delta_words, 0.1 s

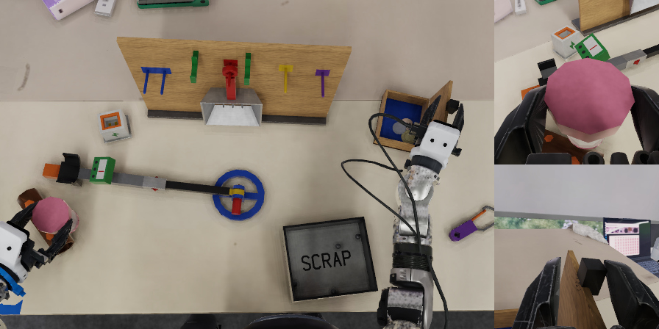R 347 829 360, 41 -7 91, 90 -13 -42, 33. L -317 835 167, 41 37 83, 88 7 -46, 57. Camera 959, 0 96 29, 100 0 0

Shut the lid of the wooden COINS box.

R left 41 down 4 away 11 tipnear 9 ccw 8 tipright 18 open 1 L left 71 up 20 away 3 tipaway 4 ccw 15 tipleft 1 close 40
